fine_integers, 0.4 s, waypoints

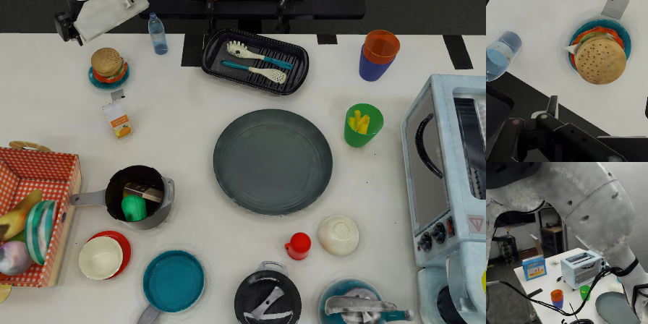R 369 -338 131, -20 -14 -97, 63 -77 -1, 88. Camera 1029 -25 826, -45 0 -89, 0 100 0
36872,-33764,13085,28704,10297,-3624,8806

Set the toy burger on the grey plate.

37699,-34220,12761,28440,10299,-3850,8834
